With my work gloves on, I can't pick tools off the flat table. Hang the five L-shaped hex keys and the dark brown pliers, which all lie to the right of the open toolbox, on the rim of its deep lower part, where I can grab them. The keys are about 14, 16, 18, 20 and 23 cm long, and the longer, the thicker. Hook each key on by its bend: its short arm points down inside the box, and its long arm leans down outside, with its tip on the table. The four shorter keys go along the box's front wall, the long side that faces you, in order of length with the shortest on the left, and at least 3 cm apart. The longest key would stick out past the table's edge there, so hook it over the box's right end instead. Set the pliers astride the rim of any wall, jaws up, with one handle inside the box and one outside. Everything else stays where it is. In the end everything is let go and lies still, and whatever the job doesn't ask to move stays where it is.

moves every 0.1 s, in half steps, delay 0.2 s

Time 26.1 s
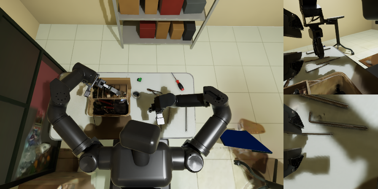C572 R529787309498600504401498487030e601676293 L465741329584537460472592526030e401669293

R516510497
R512510499
R512510497
R512510497
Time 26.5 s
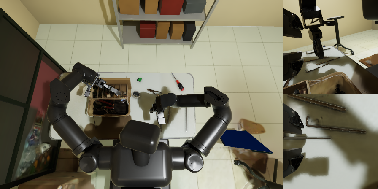C572 R532789309499600502401499489030e602677292 L465741329584537460472592526030e401669293

R512508497498502498500
R512508497
R512508499
R508506497
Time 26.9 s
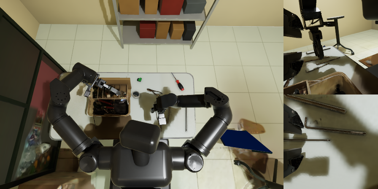C572 R533790308499600502401500489030e603678292 L465741329584537460472592526030e401669293

R504504498
R504502498
R504502498
R504502498
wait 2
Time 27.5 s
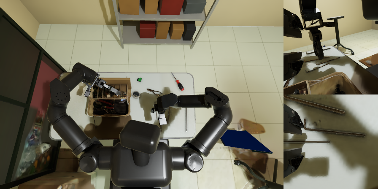C572 R535791308500600501401500490030e603678292 L465741329584537460472592526030e401669293

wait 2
R500510500
R500520502
R500542502
R498560504
R500558500498500498492
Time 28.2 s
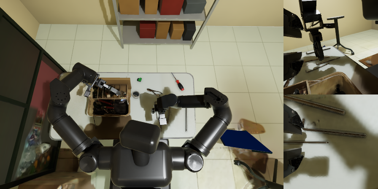C572 R535794308500600501401500490030e602679292 L465741329584537460472592526030e401669293

R500546500498498498492
R500528502500498500493
R500516500
R500510500
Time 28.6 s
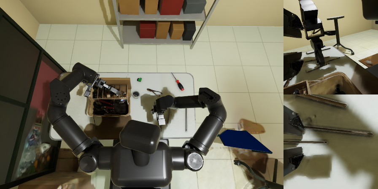C572 R535804309500600501401500489024e599685294 L465741329584537460472592526030e401669293

R498508500 Le496512500
R498506502 Le496512498
R498504502
R498502502500500500479
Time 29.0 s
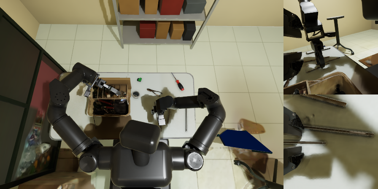C572 R535806309500600501401500489022e598686295 L465741328584537460472592526030e401670293

R498500500500500500479
R500500500500500500485
R498500498
hold
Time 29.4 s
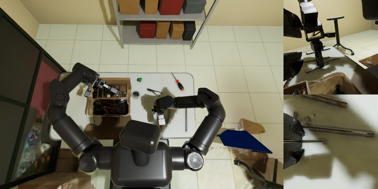C572 R535806309500600501401500489005e598686295 L465741328584537460472592526030e401670293

hold
R500486498 L504504496498500502500
R500472498 L509504493498498504500
R496448502502500502496 L517506485495496510500
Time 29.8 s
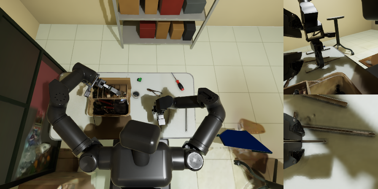C572 R535806309500600501401500489005e598685295 L465741328584537460472592526030e401670293

R490430501502498504496 L523506479495496512500
R490444503 L519500485497498508500
R476452498505494512496 L521502481495496510500
R461450489507490522496 L528508474493494516500
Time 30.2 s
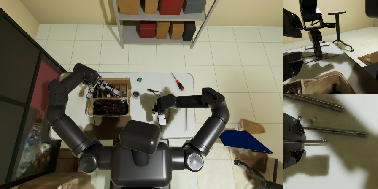C572 R534797308499600500401499488005e602681292 L468743326582542461464591523030e400669292

R449446485508486531496 L532506470493494516500
R445448482508486533496 L530506472493494516500
R463464488505490520496 L519502481495496510500
R463464488505490520496 L519504481495498510500
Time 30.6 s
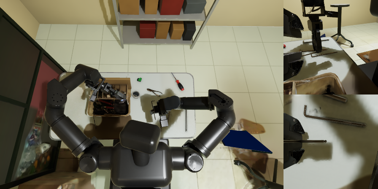C572 R526787305482598504403483481005e608678288 L473745321579550464453587517030e400667292

R451456487508486529496 L524508475495496516500
R465466488507490520496 L519504479495496512500
R463464488505490520496 L519504481495496510500
R449454485508488529496 L524510477495494514500
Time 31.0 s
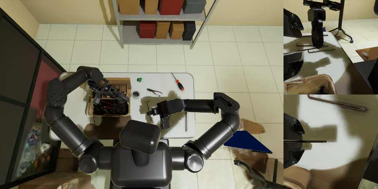C572 R518780302465594505409468472005e612677283 L477747317575555464445583512030e401664292

R465466490507492520496 L519504479495498510500
R467470488505492518496 L519506481495498510500
R461466487507490522496 L523514479495496512500
R465466486505490520496 L524512475495496512500
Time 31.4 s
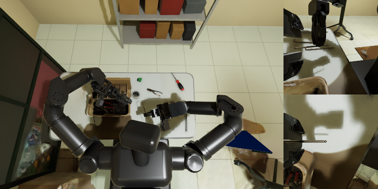C572 R510774299450587506418455465005e615678280 L481748314572560465438578508030e403660292

R480480493503494510496 L513506485498498506500
R482482497503496510496 L511506491500500504500
R480480495503496512496 L513510491
R482482497503496510496 L515508489498500502500
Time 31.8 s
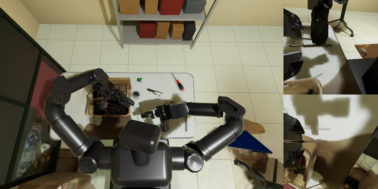C572 R504769297440580505426447459005e617679279 L485751310569564465433574505030e405657292

R484484497503496508496 L511508491498498502500
R488486499502498506496 L509508491
R490488499502498506496 L507506490498500502500
R490490499502498506496 L506502494
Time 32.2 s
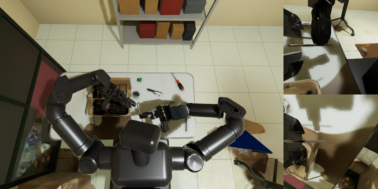C572 R501766295435576504431443456005e617679278 L487752309568565465432573504030e406657293

R490492499502498506496 L504502496
R490490499 L504504496
R492490499502498504496 L504504496
R494492502 L502502496
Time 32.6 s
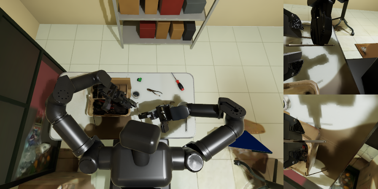C572 R499764295432573503434441455005e618680277 L488753308567565465432573503030e407657293

R498496504
R500496502
R500496502
R500498504
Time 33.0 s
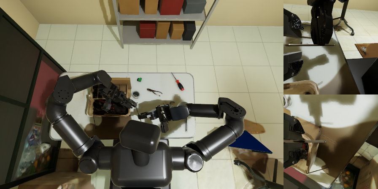C572 R498763294431572503435440454005e618680277 L489753308567565465432573503030e407657294

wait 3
L506504496
L510510495
L523522485
L533532480
L531528478498500502493
L525522484500500502493
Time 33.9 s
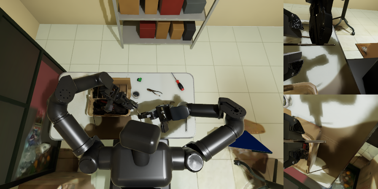C572 R498763295431572503435440454005e618680277 L492757307567565465431573503030e408658295

L515512491500500500493
L506506494
L504500498500500498476
L502498500500500498477
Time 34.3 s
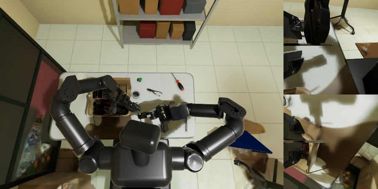C572 R498763295431572503435440454005e618680277 L496761304567566465431572503024e410659296

L502498500500500500485
hold
hold
hold
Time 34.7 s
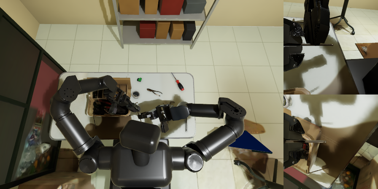C572 R498763295431572503435440454005e618680277 L496761304567566465431572503005e410660296

R500500500500500500516
R500500500500500500516
R500500500500500500513
R500500500500500500506
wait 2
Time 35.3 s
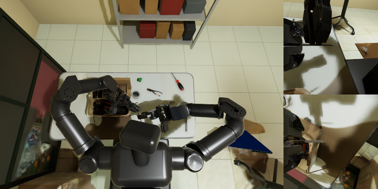C572 R498763295431572503435440454019e618680277 L497761304567566465431572503005e411659296

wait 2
R508490499
R518480499
R538470498500502498500 L486506497502500504497
R552464495500504494500 L472510494501500508497
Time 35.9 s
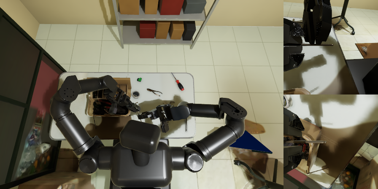C572 R499762295431572503435440454020e619679276 L497761304567566465431572503005e410659296

R548488495497508488500 L448516491503498514497
R538512494495510484500 L435520488507496518497
R533520492495508486500 L437520488507496518497e462486471
R531524490495508486500 L437518486505496518497e464490472
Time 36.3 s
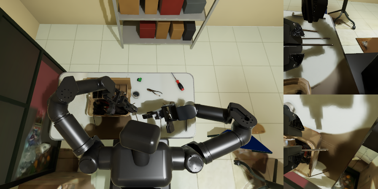C572 R509759295436577505429444458020e624677268 L490763302562571467426567504005e408657294

R531530490495510484500 L435520486505496518497
R531532490493512482500 L431522485507496520497
R519520491495508490500 L456514491503498512497
R519520491497506490506 L457512489503498512497
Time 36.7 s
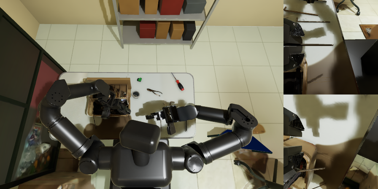C572 R515764294446584507420451465020e624677267 L476767300552581472417555505005e401654288

R529528490495510484506 L441518488505496518496
R531534488493512482505 L429522483507496520496
R517522489495506490500 L456512491503498512496
R519520489495506490500 L457512489503496512496
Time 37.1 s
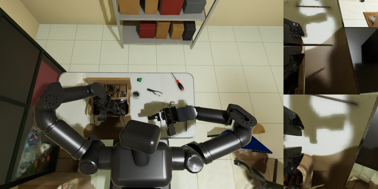C572 R521769293455589508413459472024e624677267 L465771298542587476411545505005e398652284

R529528492493508486500 L441518488505496518496e472500470
R531532488493510484500 L429522481505496520496e468502466
R520522493497506488500 L461512489503498510496
R519522489495506488500 L459512489503498512496
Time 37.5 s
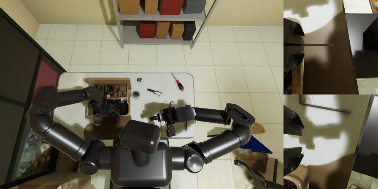C572 R526774292464593508408467478025e624678269 L454774296532593480406533504005e394650279

R527528490493510484500 L441518488507496518496
R533532488493512484500 L431522483507496520496
R521522491495506490500 L459514487503498510496
R521522491495506488500 L459514489503498512496
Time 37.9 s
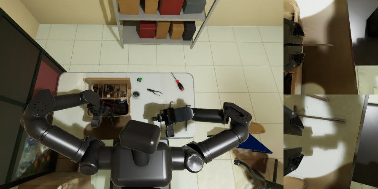C572 R531778291475597507404476485025e622679271 L443778294521596484403522503005e390650275

R527528492495510484500 L445518488505496516496
R527528490495510486500 L443518484503496516496
R523522489495506490500 L457514487503496512496
R523522491495506490506 L465510490503498510496
